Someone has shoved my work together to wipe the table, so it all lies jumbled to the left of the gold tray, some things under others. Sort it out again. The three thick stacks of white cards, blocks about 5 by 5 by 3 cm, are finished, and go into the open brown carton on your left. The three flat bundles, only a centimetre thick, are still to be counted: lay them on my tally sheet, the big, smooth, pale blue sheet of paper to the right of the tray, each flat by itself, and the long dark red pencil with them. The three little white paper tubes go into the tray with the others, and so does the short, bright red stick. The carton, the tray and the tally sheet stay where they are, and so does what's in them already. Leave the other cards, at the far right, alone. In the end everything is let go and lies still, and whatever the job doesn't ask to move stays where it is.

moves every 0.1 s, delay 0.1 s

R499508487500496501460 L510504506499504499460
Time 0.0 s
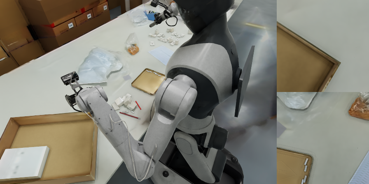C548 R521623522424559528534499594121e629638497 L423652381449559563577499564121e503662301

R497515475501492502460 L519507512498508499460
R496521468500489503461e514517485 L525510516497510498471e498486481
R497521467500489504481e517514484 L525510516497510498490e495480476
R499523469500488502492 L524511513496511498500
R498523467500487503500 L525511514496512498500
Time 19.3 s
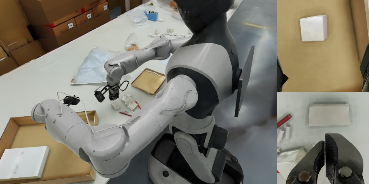C548 R459700408489599494444499583000e534629450 L420680353504593537599500489080e481601288

R500500502
hold
hold
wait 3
R500506500500500500540
R500512500500500500540
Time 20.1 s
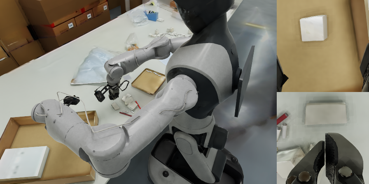C548 R459700408489599494444498583005e534628450 L420680353504593537599500489080e481601288

R503520502500499500540
R505525503500499500540
R504526503500499500538
R502522502500499499524e500504496
R501518500500500499509e499501494
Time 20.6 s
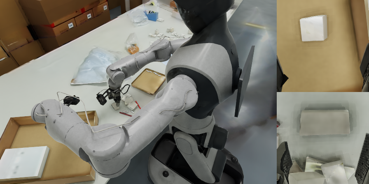C548 R460710409489599494443499582074e535632450 L420680353504593537599500489080e481601288

R500509501
R500507499
R500508498
R500509498
R500508498
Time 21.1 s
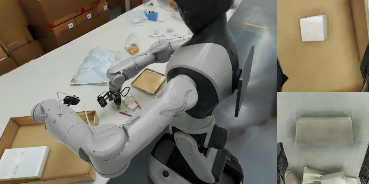C548 R460715410489599494443499582079e535633448 L420680353504593537599500489080e481601288

R500507499
R500507498
R499507499
R500505498
R500502499
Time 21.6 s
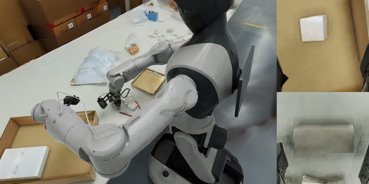C548 R459718410489599494443499582079e535634446 L420680353504593537599500489080e481601288

hold
hold
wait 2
R500501499500499500460
R500501499500499500460
R500500500500500500460
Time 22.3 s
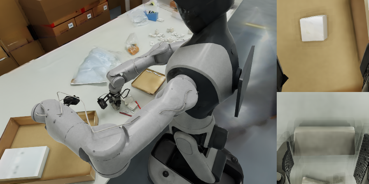C548 R459719409489599494442499582065e535635445 L420680353504593537599500489080e481601288

R500500500500500500460
R500500500500500500460
R500500500500500500460
R500490500
R500480500
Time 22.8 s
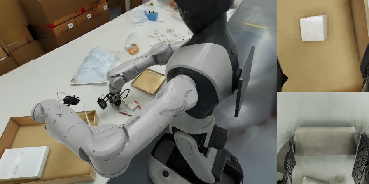C548 R460718409489599494442499582063e535634446 L420680353504593537599500489080e481601288

R499470501
R499466501
R498464501
R498463501
R498477501
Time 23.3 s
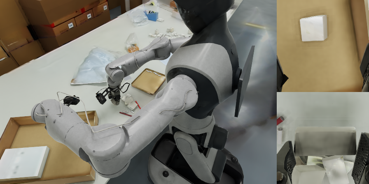C548 R460704409490599494442499582063e534629451 L420680353504593537599500489080e481601288

R498492501
hold
hold
R507492511500503500490
R514484521500506500490
R515480528500507501490
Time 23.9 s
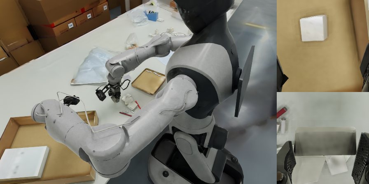C548 R462698411489599495445499583063e535625455 L420680353504593537599500489080e481601288

R515480528500507501490
R516481528500507500490e512478533
R516482529500507500490e513474531
R515484534502507501490
R517487532501508501490
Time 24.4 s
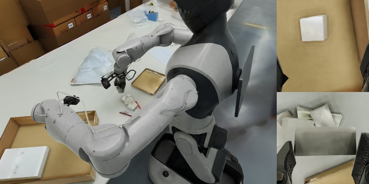C548 R470688426488599496457498590063e542617474 L420680353504593537599500489080e481601288

R519491531500509500490
R519493531500509500490e520482526
R519497532500509500490e521481525
R518499535502509500490
R519502534501509500490
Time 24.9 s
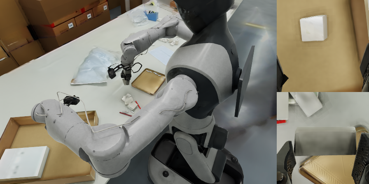C548 R479686439488599498470498596063e550612485 L420680353504593537599500489080e481601288

R520504531500509500490
R520505532500510500490
R519505532500510500490e525492518
R520505531500510500490e525491517
R520504533501510500490
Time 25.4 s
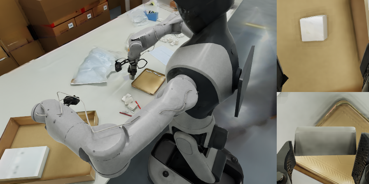C548 R489688454488599500487499599063e562611495 L420680353504593537599500489080e481601288

R520504532500510500490
R520505531500510500490
R520505531500511500490
R520505531500511500490
R519505532500511500490 L508502509
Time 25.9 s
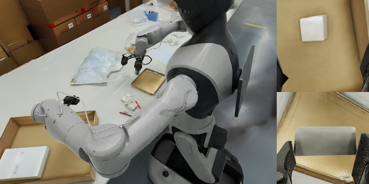C548 R498691470488599502505498600063e575610502 L420680353504593537599500489080e481601288

R520505531500510500490 L516503519500500499500
R520505531500510500490 L522503524500501497500e496494505
R520505531500511500490 L521504523499501497500e495493506
R520505531500511501490 L520504522499500497500
R520506531500510500490 L520503523499500497500
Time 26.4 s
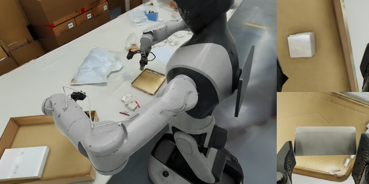C548 R508693485488599504523499597063e587611506 L428681363507593537599497490080e479600289

R521506531500510500490 L521505522499500497500
R520506532501511500490 L522506522499501497500
R521506532501511500490 L522506521498501496500
R521506531500510500490 L522506521498500496500
R521506532500510500490 L522506522499500497500
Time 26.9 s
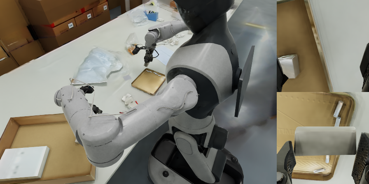C548 R517695500489599507539498592063e599612508 L438683375512592536599491490080e476597294

R520506531500510500490 L522506521499500496500
R520506531500510500490 L522505522499500496500
R521506531500510500490 L521505522499501496500e492503512
R521506531500510499490 L522505522499501496500e492505513
R521506531500509499490 L521506523499500496500
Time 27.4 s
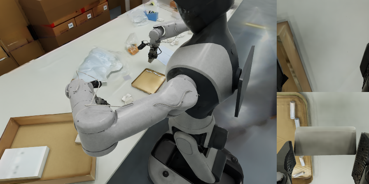C548 R527698515490599509554498584063e609614508 L448685386517592535598485491080e472596300

R521506530500509500490 L522506522499500496500
R521506530500509500490 L522505522499500497500
R521506531500509500490 L522505522500500497500
R521506531500508500490 L522504523500501496500
R521506531500508500490 L522505522499500496500
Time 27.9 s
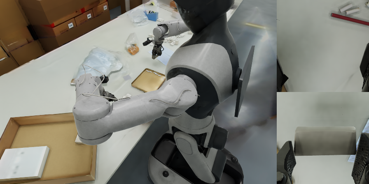C548 R538701532492599510567498574063e615614507 L459687399523591535597478492080e468596309

R521506530500508500490 L521505523499500496500
R521506530500507500490 L521505522500500496500e493508517
R521506531500507500490 L520505522500500497500e494510516
R521509530500504499490e503508499 L521505522499500497500
R520511529e501509499 L522505522499500497500
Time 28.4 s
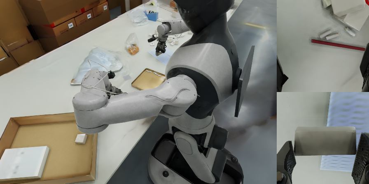C548 R546703545493599511574498567063e618615506 L467688409528590535596473493080e464598317

R512509517 L513504513
R510512513 L511504511500500498500
R507514513 L511503513
R510515514 L513503514500500498500
R506509508 L508502508
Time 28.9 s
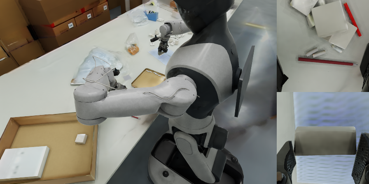C548 R553710555493599511575498567063e617618506 L475690418531589534595470493080e463599325

R503509504 L506503506
R500511502 L506502507
R502512502 L508502507499500499500
R502510501 L506502505e499507504
R501508501 L505502504e499507502
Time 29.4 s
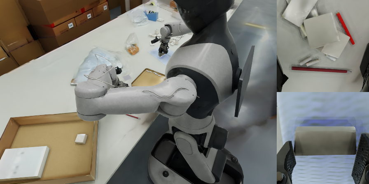C548 R554714557493599511575498566063e616620506 L477690421532589534595469493080e462599328

R500507501 L504502504
R500506501 L504502503500500499500
R501506501 L504502503
R501506501 L504502503
R500504501 L503501503
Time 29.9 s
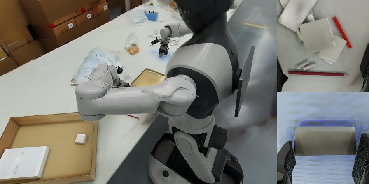C548 R555717558494599511575498566063e615621506 L479690422533588534594468493080e462601329

R500502500 L501501501
hold
hold
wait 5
R499500500500500500514 L500508496492500499489
R499499500500500500514 L501516493484500499489
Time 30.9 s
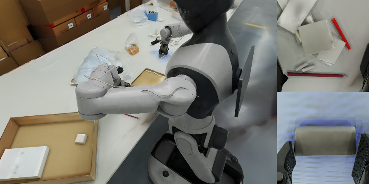C548 R555717558494599511575498566063e615621506 L480691422533589532594467494078e462601331

R499484499501500501512 L501517494483500500493
R499469499501500502500 L501514494484500499500
R498468501502501503500 L500510495488501499500
R496468498506501507500 L500511496487501500500
R495466493510500510500 L501514494483500500500
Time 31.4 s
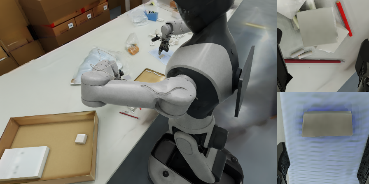C548 R554707556489598514575498566075e621618505 L480698419535594505594465504070e462603346

R497477495507500507500 L502509497489500500500
R496481492506500506500 L502509497490500499500
R494480491507500507500 L502510495489500499500
R494479490507499507500 L503512496489500500500
R497485494505500505500 L502508497492500500500
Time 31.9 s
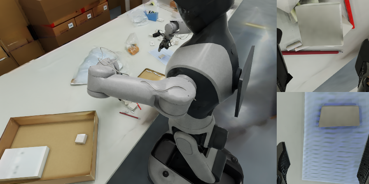C548 R551697552478594526575499566075e632616501 L481703417536593487593466511070e464605357

R499493497502500502500 L502508498496500500500
R500497500 L503510498
R500498501 L504511497
R500498501 L503509497
R500498501 L502507497e502497505
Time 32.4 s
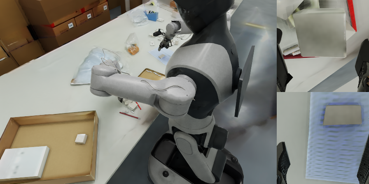C548 R551694551475593528575500567075e635615500 L482707417536592483593466513070e465608361

L502506497e502496506
L501505498
L501504499
L502504499499501500500
L501503498
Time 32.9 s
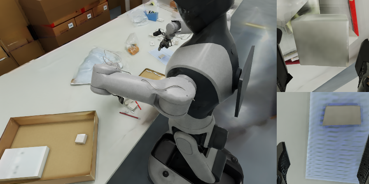C548 R551694551475593528575500566075e635615500 L483710416536592482593466513070e466608362

hold
hold
hold
L500500499500501500460
L500500499500500500460
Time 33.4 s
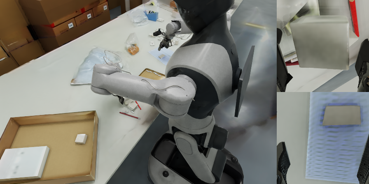C548 R551694551475593528575500566075e635615500 L484710416536592482593466513064e466608363

L500500499500500500460
L500500500500500500460
L500500500500500500460
L500500500500500500460
L500490500
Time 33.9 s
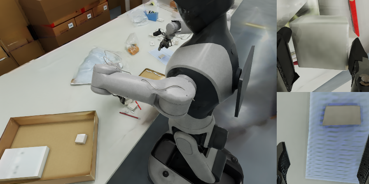C548 R551694551475593528575500566075e635615500 L484710416536592482593466513053e466607362

L500480500
L499463502
L499453502
L498468503
L499488503
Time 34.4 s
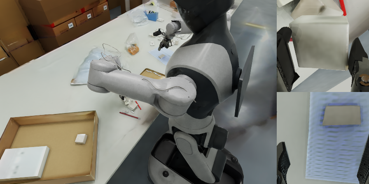C548 R551694551475593528575500566075e635615500 L484697415536591481593466513053e465601359

hold
hold
R494492490500497500494 L494493492501500501490
R487485480500493500494 L487486483502500502490
R481482474500491501500 L481483479503500504490
R482484473500491501500 L482483480503501504490
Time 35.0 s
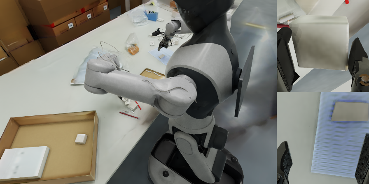C548 R548690546474593527571499571070e635615500 L480693411534593483594468512053e464596353

R482488472500490500500 L483485479503501503490
R481490471500490500500 L482486479504501504490
R480493469500489500500 L481488478504500504490e502482472
R479496469500489500500 L482489478504500504490e503483473
R480500469500488500500 L481491476503500505490
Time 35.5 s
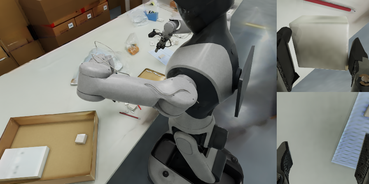C548 R539685532470593522558499582070e634615501 L472686400528595488596473509053e463589339

R480501469500488500500 L481493476503501505490
R480503468499488500500 L481495476504501504490
R480505468499487500500 L481497477504500504490
R481506468500487499500 L481498476504500504490
R481506467500487499500 L481498476504500504490
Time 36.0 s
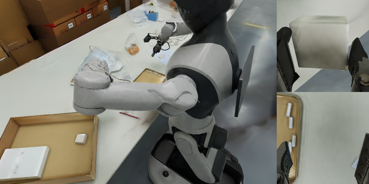C548 R529686517466593515540500592070e629615503 L462684387520598493598481506053e466587323

R481505466499487500500 L481499476504500505490
R481505468499487500500 L481499477505500505490
R481505468500487499500e481508505 L482499477505500505490
R481505467500486499500e479510505 L481499476504499505490
R481506465499486500500 L482499477504499504490
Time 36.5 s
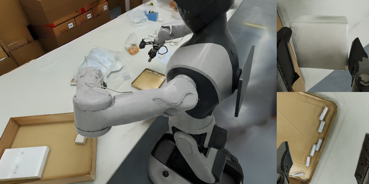C548 R520687502464593508519499598070e620616505 L453684375511599500599489505053e470589307

R482506467499487499500 L481499477505499504490
R480505467500486499500 L481499477505500505490
R480505467500486500500 L481499476504500505490
R481505467499487500500 L481499477504499505490
R482505468499487499500 L481499477504499505490
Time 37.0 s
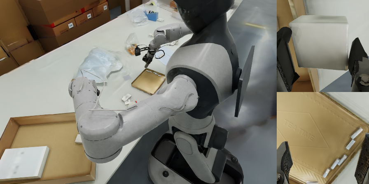C548 R511689486463593499495499600070e609619507 L443684362503600507600497504053e477595293

R481505468500486499500 L481499477505499504490
R481505468500486499500 L480499477505499504490
R482505467500487499500 L480499476504498505490
R482506468500487500500e471511496 L480498476504498505490
R482506467500487500500e471512495 L480499477504499504490
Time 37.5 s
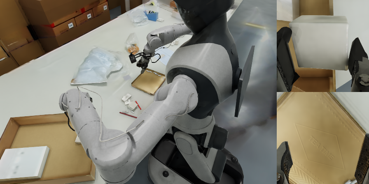C548 R501691471465593491473499596070e595620507 L434684350495599513600504505053e486603283

R482505466499488499500 L479500477504499504490
R481504466499487499500 L480505477504498504490
R481504468500488500500 L481508478504498504490
R481505468500488500500 L484514479503499504490
R482506467500488499500 L487519480503499504490
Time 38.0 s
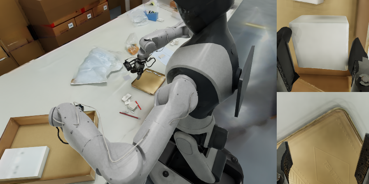C548 R492692455468593484453499588070e581623503 L424686339487597520599512507053e492609278

R482505467500489499500 L491525483503499502490
R482505467500489499500 L492527486502499502490e499495501
R482505467500489500500e471510483 L494530488501499502490e495492503
R482505467500489500500e472511481 L496531490
R483505468499490499500 L498530490
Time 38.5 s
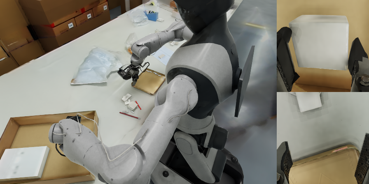C548 R483695439473594478435499576070e566626496 L419700332481595525598517510053e492609278

R485504473500492499500 L497525492
R489503479500494500500 L498520494
R494502487500497500500 L499511496
R495502490500498500500 L499509497
R495503489500497500500 L498510498
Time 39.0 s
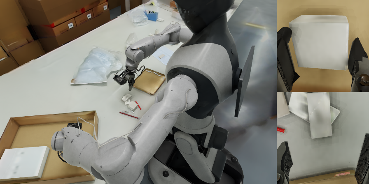C548 R478695430475594476429499570070e558627490 L418708330482595524598516509053e488607281

R496503488500497499500 L499510497
R496503490500498499500 L500508497
R497502492499498500500 L499507498
R498502493499498500500 L499506498
R498502493500498499500 L499506498
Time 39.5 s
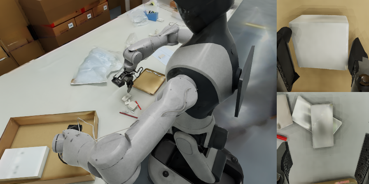C548 R475696427476594475427499568070e554628487 L418712329482595524598516509053e485606283

R497502492 L499506498
R498502493500498500500 L499505498
R500502496 L499503498
R500502498
R500501499
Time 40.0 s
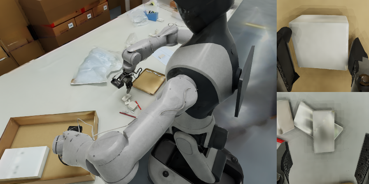C548 R474696424477594474425499566070e553628485 L417714329482595524598516509053e484605284

hold
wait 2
R505514503506500494480 L500500500500500500527
R509526508512500489480 L500499500500500500527
R508529506513499488488 L500484500500500500523
R505527503512499489500 L500469500500500500507
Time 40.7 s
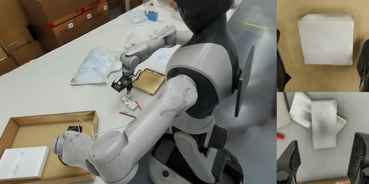C548 R477703427486598485425500566052e549628481 L418713328483596523598516509076e485606284

R504520501509500492500 L497470504
R502522498505500496500e489498484 L498469506504500500500
R500527499e492501488 L502466506505501497500
R500522502 L498470506505500498500
R500510501 L500471508505501497500
